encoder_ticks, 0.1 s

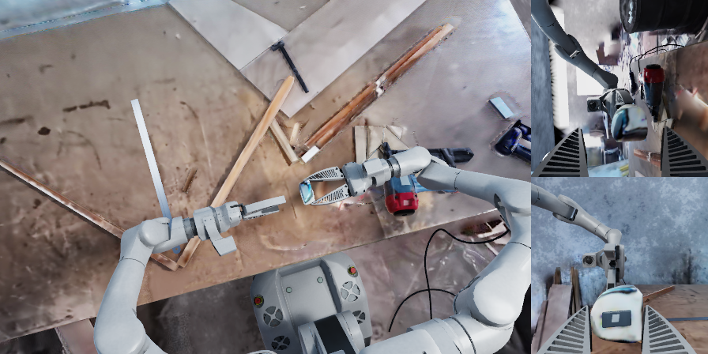R joints 26 -65 -124 -90 80 47 58, 420 -30 252, 0 100 0, 100 0 0, 64. L joints -52 70 134 -91 55 -53 55, 406 83 281, 0 -99 -15, 0 15 -99, 94. Camera 219 175 1300, 26 -8 -96, -29 -96 0
2341,1313,635,1020,2963,2578,2706,64,1452,2850,3576,1010,2670,1443,2678,94

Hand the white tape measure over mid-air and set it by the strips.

2296,1344,650,1038,3003,2627,2722,57,1487,2864,3528,1005,2672,1432,2665,94
